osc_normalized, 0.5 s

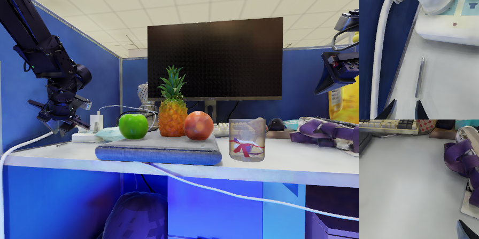R 278 -323 149, 90 0 -43, 0 -100 0, 87. L 477 359 47, 55 45 -71, 17 -88 -43, 19. Camera -30 -18 99, 100 1 -2, 1 -100 0

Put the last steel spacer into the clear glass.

[0.000, 0.000, 0.000, 0.000, 0.000, 0.000, -1.00, 0.051, 0.048, -0.138, 0.001, 0.003, 0.001, 0.54]
